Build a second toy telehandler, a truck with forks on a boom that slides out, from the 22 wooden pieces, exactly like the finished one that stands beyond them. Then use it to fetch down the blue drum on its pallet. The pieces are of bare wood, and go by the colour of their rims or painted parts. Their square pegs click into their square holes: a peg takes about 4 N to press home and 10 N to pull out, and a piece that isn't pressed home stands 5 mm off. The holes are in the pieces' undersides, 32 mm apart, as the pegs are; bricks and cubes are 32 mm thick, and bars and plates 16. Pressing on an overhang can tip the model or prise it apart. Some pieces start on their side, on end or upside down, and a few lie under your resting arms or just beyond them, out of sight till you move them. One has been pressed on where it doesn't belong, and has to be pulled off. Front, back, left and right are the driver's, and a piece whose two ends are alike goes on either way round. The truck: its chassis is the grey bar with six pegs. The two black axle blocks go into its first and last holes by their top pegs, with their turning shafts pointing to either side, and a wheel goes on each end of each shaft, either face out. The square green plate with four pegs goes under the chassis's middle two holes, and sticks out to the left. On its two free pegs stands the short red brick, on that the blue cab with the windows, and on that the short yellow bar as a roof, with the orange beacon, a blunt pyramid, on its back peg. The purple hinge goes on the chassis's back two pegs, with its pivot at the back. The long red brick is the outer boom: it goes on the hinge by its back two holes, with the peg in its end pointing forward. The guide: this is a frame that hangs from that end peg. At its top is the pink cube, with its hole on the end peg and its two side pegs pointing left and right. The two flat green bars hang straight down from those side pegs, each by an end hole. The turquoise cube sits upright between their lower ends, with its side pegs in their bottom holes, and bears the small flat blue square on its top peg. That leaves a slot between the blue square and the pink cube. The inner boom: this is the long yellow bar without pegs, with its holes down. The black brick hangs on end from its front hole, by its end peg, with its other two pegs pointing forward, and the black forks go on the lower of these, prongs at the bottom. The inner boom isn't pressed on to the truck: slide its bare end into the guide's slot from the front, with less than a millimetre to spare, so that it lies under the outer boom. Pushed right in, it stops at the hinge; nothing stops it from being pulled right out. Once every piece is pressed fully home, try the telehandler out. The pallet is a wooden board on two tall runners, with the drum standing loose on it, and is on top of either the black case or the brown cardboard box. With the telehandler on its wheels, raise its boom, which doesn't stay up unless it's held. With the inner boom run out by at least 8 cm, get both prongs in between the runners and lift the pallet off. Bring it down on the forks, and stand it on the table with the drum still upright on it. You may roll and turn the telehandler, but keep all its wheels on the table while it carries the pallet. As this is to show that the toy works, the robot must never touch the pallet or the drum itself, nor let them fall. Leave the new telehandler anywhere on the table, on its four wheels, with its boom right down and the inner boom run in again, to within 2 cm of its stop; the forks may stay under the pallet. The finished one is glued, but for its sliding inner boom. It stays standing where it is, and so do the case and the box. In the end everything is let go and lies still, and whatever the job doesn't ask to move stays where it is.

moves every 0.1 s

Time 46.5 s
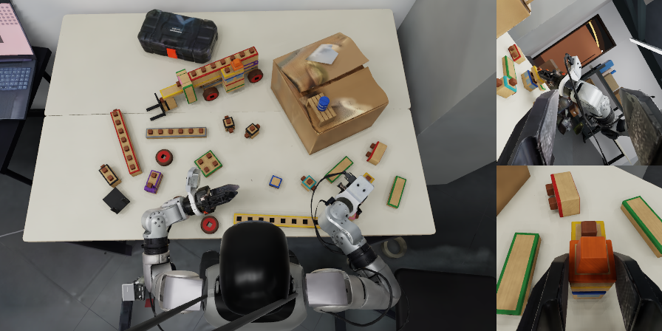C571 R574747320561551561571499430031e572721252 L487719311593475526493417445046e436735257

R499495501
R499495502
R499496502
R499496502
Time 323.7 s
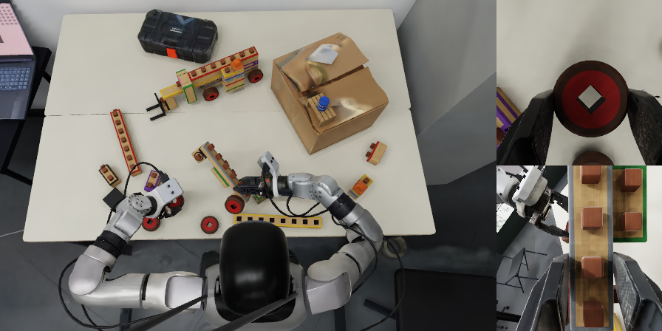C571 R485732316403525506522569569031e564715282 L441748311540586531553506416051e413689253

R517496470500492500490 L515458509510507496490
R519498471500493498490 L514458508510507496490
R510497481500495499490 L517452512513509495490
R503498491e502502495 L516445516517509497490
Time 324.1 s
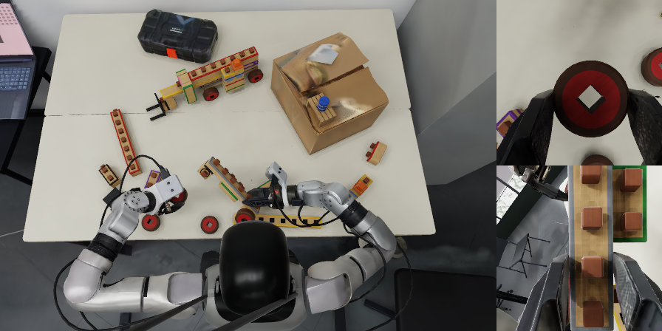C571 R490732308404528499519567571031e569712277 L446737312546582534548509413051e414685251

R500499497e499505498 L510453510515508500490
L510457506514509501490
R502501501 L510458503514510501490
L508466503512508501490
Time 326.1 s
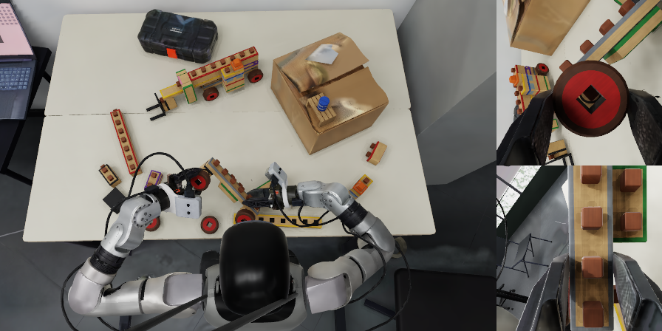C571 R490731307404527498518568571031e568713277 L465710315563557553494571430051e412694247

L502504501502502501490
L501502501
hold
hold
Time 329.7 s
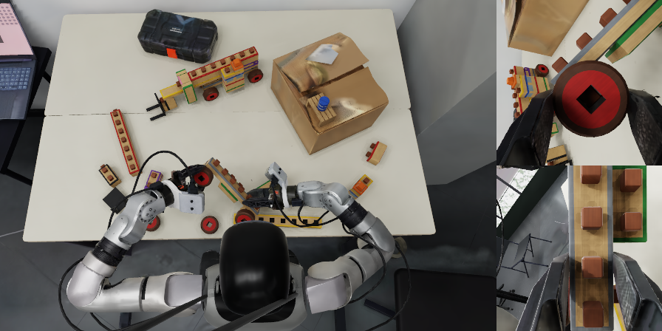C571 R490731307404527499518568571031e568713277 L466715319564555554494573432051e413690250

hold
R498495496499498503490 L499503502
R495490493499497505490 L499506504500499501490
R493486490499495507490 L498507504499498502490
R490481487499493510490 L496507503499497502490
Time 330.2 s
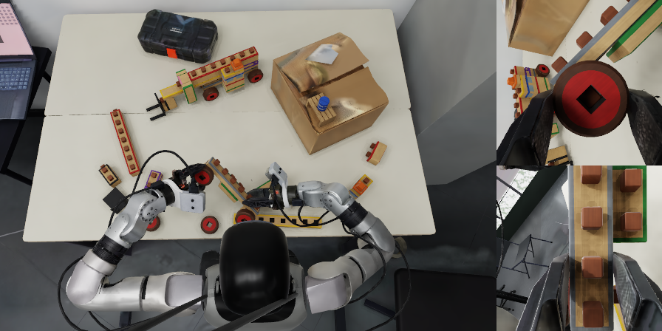C571 R490731307404527499518569570031e568713277 L466716320564555554494573432051e413689251

R491482487499493509490 L496505502
R492484489499494508490 L497504501
R492485489499494508490 L498503501
R492485489499494508490 L498503501
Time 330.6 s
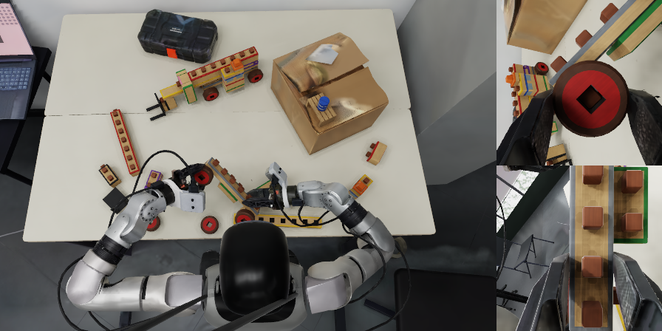C571 R490731307403526498517569570031e568713277 L466716320563555554495573432051e413689251

R495490492500496505490 L499502500499500500490
R497494495500498503490 L500501499
R499497497501499501490 L501500499500501500490
R500499499501500500490 L502500499
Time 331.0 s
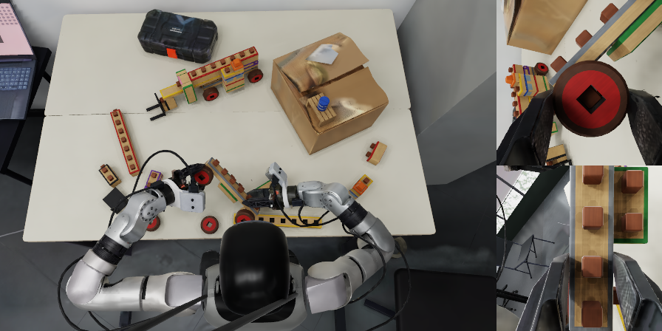C571 R490731307403526498517569570031e568713277 L466716320563555554495573432051e413689251

hold
R500502500501500499490 L502500499
R501504502501501498490 L502499499500501500490
R502506503501502497490 L502498499
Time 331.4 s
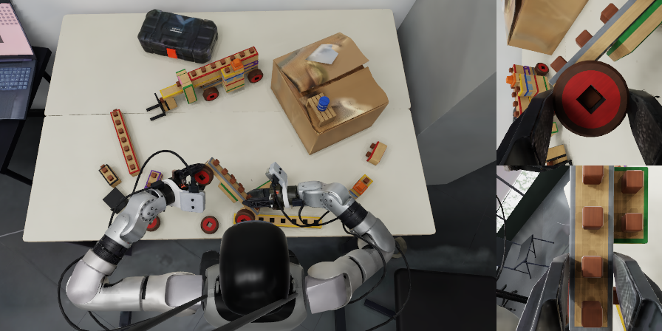C571 R490731307403526498517569570031e569713277 L466716320563555554495573432051e413689251

R503509505501503496490 L503498498500502499490
R504509505501503495490 L503499498
R504509505501502496490 L503499498
R504509505501502496490 L503499498
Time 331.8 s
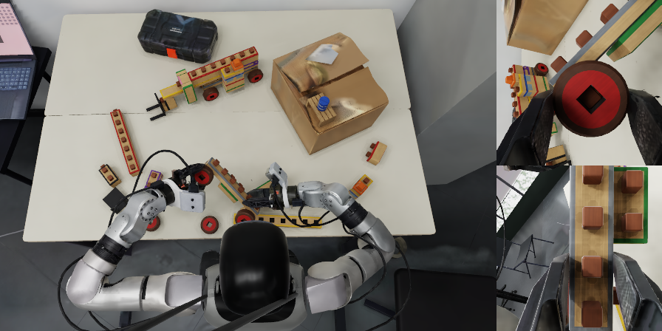C571 R490731307403526498517569570031e569713277 L466716320564555554495573432051e413689251

R503509505501502496490 L503498498
R503509505501503496490 L503498499
R503508505501503496490 L503498499
R503508504501503496490 L503498498
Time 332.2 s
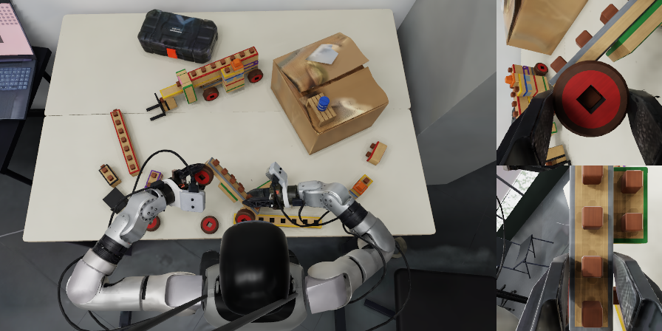C571 R490731307403526499517569571031e568713277 L466716320564555554495572431051e413689251

R503507503500502496490 L503498498
R503506503500502497490 L502498499
R503506502 L501498500
R502505502 L501498500
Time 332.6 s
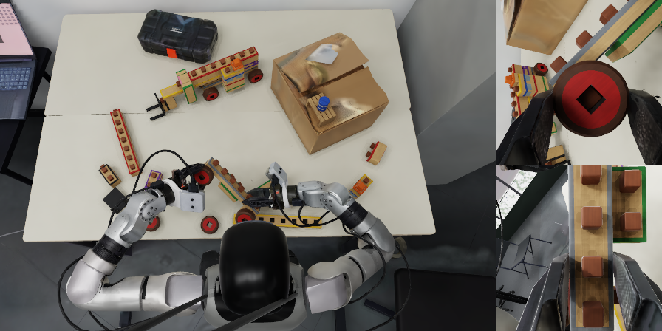C571 R490731308404527499518568571031e568713277 L466716320564555554495572431051e413689251

R502505502 L502499499
R500501499499500500490 L501499500
R499497496499498501490 L499500501501500501490
R499497496 L499500501501499501516
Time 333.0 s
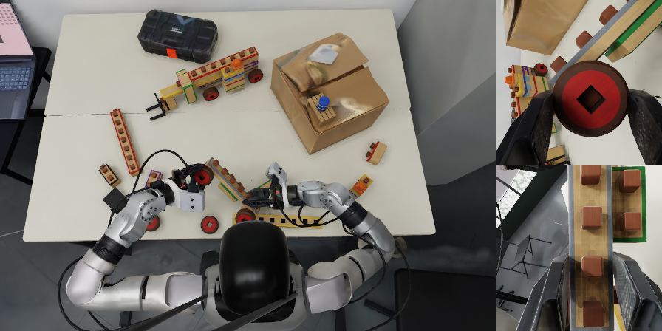C571 R490731308404527499519568571031e569713277 L466716320564555553495572431052e413689251

R499498497 L499500501501499501516
R499498497 L498500501501499501513
R495492494499497505490 L497503502
R495490494500497505490 L496504501
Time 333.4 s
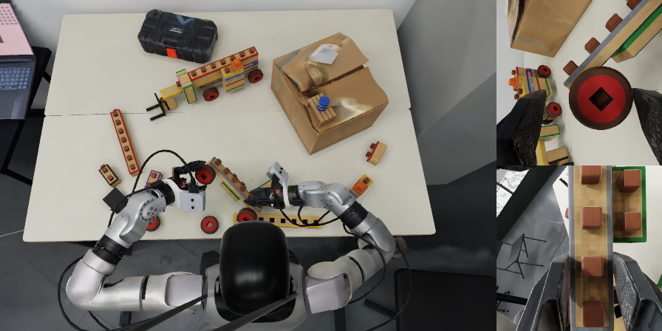C571 R492734309405531501523567570031e569713277 L467715320564554554495574432065e413689251

R495490494500497505490 L497504501
R495490494500497505490 L497503501
R510490495500497504490 L494498498
R527493499 L491494493499500500500
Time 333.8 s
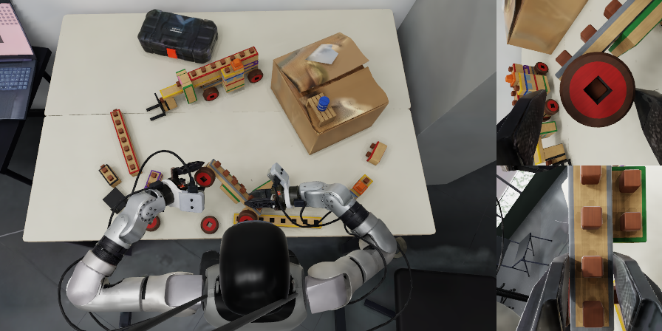C571 R493732307404527498518569570031e570712275 L465716319564555554496572431065e413691250

R538495502 L489490491
R540495503 L483491491499501501500
R541495504 L477496491498501502500
R540494504 L474499491498502502500
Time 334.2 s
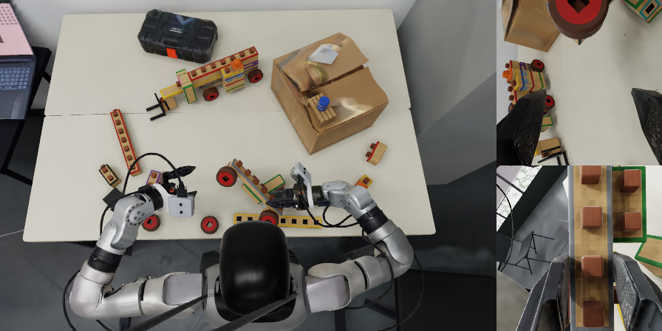C571 R507730307404527498517569570031e575705270 L459714315564557552495570429065e412696246

R532491504 L469506490494502503500
R525487504 L467513488491503505500
R519486504 L468516488489504505500
R497490503 L474517488489504506500
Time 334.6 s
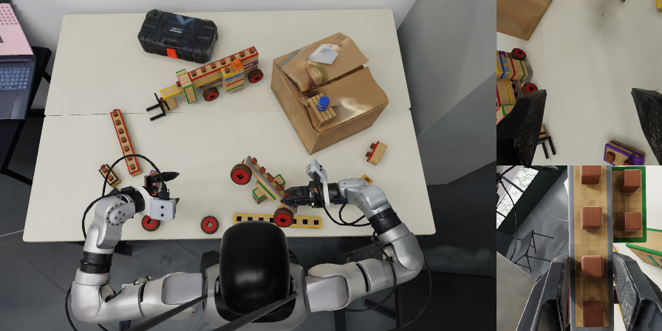C571 R515726307404527498518568571031e577701268 L448719312562566543489562422065e413698244

R476492502 L480519488488505506500
R464492500 L485519488488505506500
R477496500 L491522487486506507510
R492501500 L496525485485508509510
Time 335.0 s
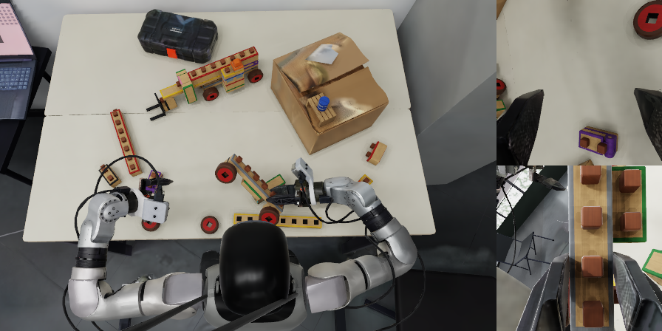C571 R505724307404526498517568572031e576703271 L443726308557577529478548415072e413695246

R500502501 L504528484484509511506
L509530484484508512500
L515533484484507514500
L520534483485508514500
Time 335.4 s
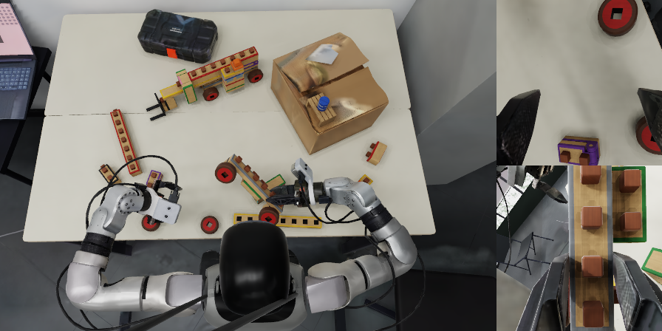C571 R505724307404527498518568571031e576703271 L446734305546588511463531412075e413689252

L522537481485506514500
Re499505499 L522539478485505514500
Re499506499 L516534479486503513500
R501500502 L513524485491502511500
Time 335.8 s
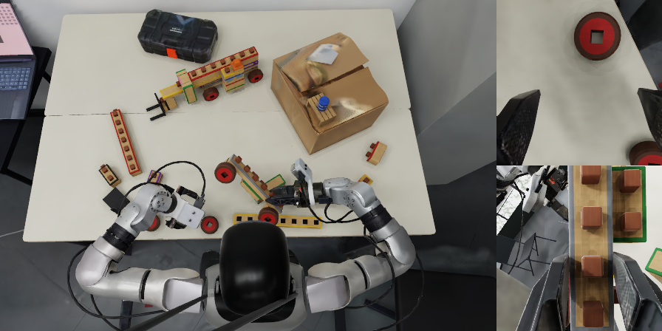C571 R505724307403526498517569570031e575704271 L455744300534594496454513412075e413696259

R502501503 L512518489493502509500
R501501501 L512513491495502507500
L510511492496502506500e504503513
L507509493497501505500e503499510
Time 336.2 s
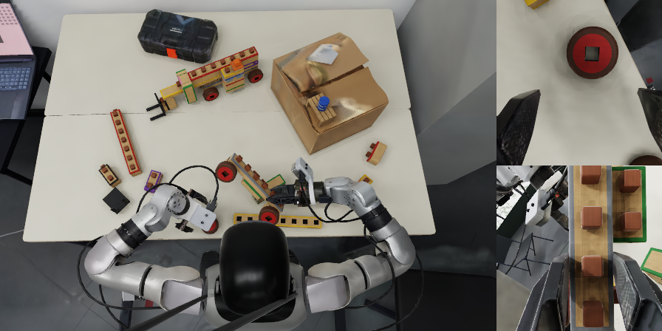C571 R506724308404527499518568571031e575704271 L459748298527596491452506412075e415700264

L507508494497501503500
L506508494497501503500
L507506495498502503500
L507505495499502503500
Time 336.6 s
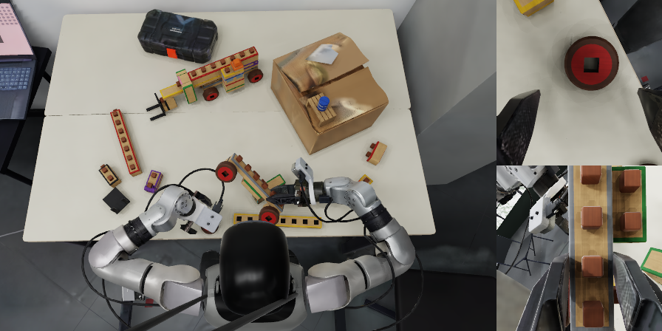C571 R506724308404527499518568571031e575704271 L461750297524597489452502413075e416701267

L506504496499502502500e503496508
L503503497e501494506
L501502496
L502502494
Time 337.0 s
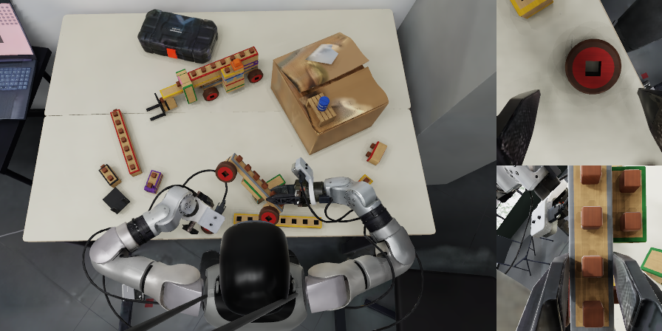C571 R506724308404527499518568571031e575704271 L462752297521597489451501413075e416700269

L502501496
L501500497
L501500498
hold
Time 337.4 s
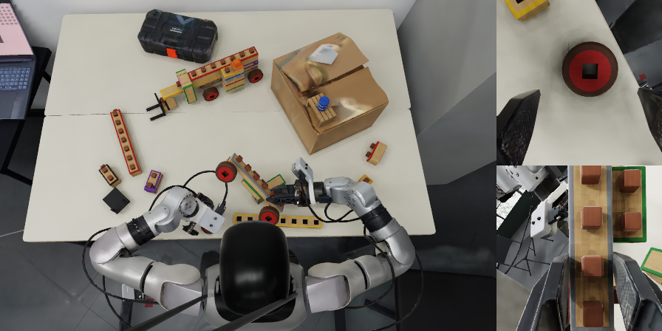C571 R506724308404527499518568571031e575704271 L462752296522597488450500413075e417700269

hold
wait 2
L502507499
L505515497
L505519497
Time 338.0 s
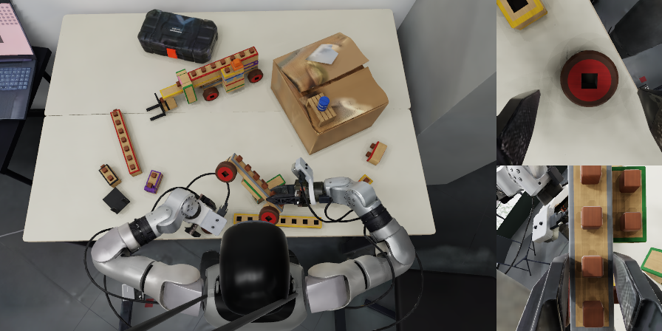C571 R506724308404527499518568571031e575704271 L464754295523597487450500414075e417702269

L503520498
L502517499
L501515500
L500511500
